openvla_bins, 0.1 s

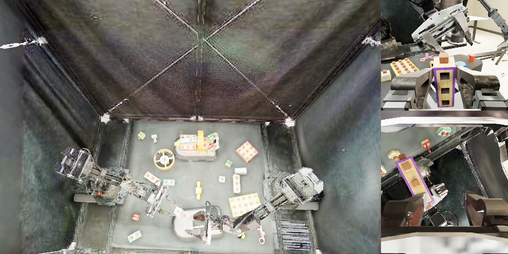R -6 425 935, -97 6 25, -16 58 -80, 52. L -64 378 970, 89 43 -12, -44 81 -39, 32. Camera 1228, 0 -44 -90

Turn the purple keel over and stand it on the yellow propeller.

129 128 132 141 131 136 253 128 128 128 128 128 128 0
